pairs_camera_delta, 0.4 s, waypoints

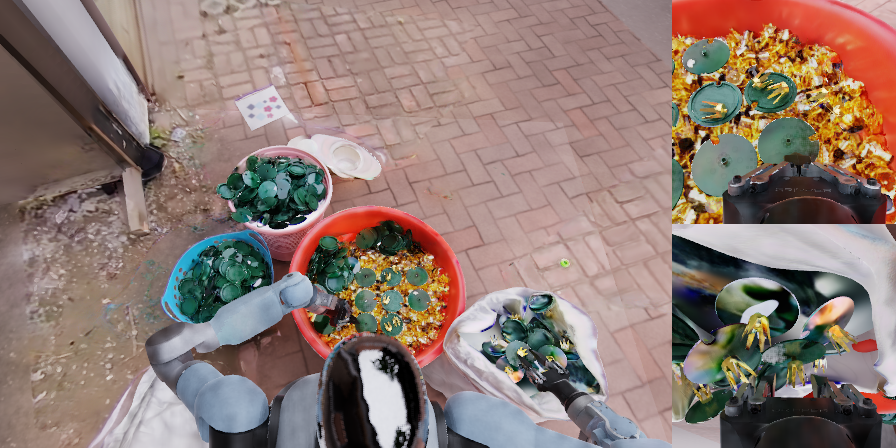R 542 372 1093, -25 -37 90, -95 27 -16, 39. L 74 331 1280, 64 47 60, -33 88 -34, 0. Camera 1694, 2 -47 -88

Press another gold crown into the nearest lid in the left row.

R: position x=-2 y=-17 z=-47 rotation rx=-0.2 ry=+0.0 rz=-0.1 grip=+1 | L: position x=+0 y=+0 z=+0
